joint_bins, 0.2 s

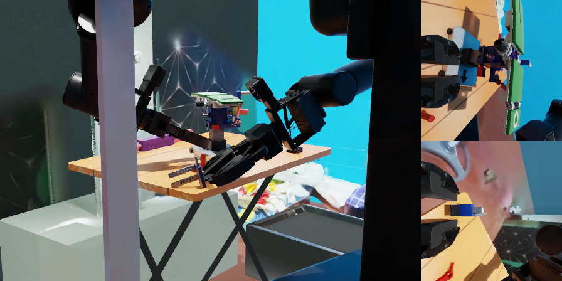R joints -21 -23 92 -100 -25 14 -19, 163 202 18, 30 81 -50, 94 -35 0, 36. L joints -48 41 -96 -56 44 -38 -53, 354 87 48, -12 -90 -42, -99 14 -1, 20. Camera -696 858 311, 78 -60 -20, -61 -79 0

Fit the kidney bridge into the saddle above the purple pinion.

128 129 128 128 127 131 128 0 128 128 128 128 128 128 128 62
